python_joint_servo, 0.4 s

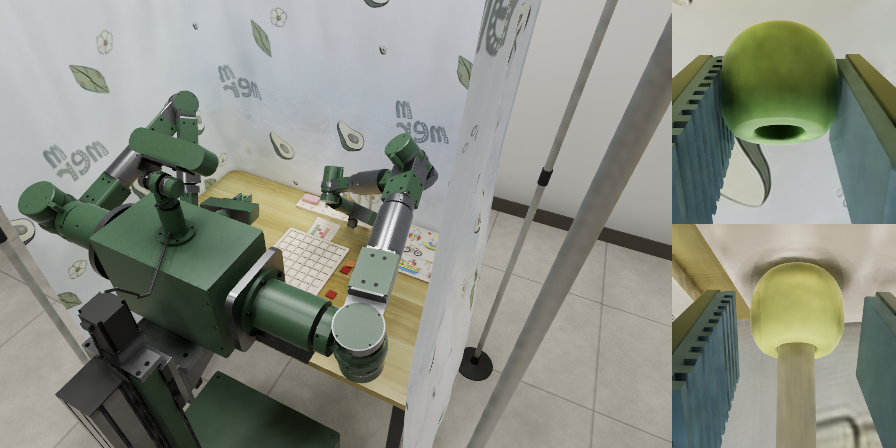R joints 10 98 -35 -74 61 63 -72, 639 -113 43, 70 -12 -71, 16 99 0, 32. L joints -23 97 52 -140 -44 108 9, 453 229 124, 91 25 -34, -26 97 1, 26. Camera -395 -529 997, 66 34 -67, 46 -89 0
right.servo_j([0.170, 1.712, -0.618, -1.286, 1.062, 1.098, -1.253])
right.gripper.move(0.032)
left.servo_j([-0.403, 1.692, 0.914, -2.442, -0.774, 1.876, 0.159])
left.gripper.move(0.026)

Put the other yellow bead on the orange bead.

right.servo_j([0.148, 1.719, -0.642, -1.226, 1.073, 1.052, -1.290])
left.gripper.move(0.014)
